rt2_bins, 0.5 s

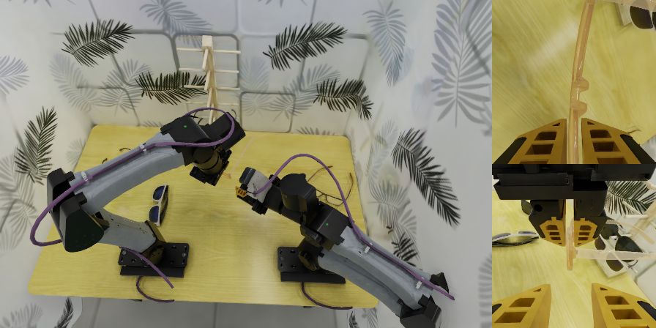R 149 -25 206, 54 79 -28, 83 -46 31, 27. L 189 48 195, 30 -7 -95, 84 -46 29, 7. Camera -195 -49 871, 52 2 -86, 4 -100 0

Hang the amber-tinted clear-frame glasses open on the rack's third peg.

0 135 139 118 128 130 130 179 127 128 128 128 129 128 255
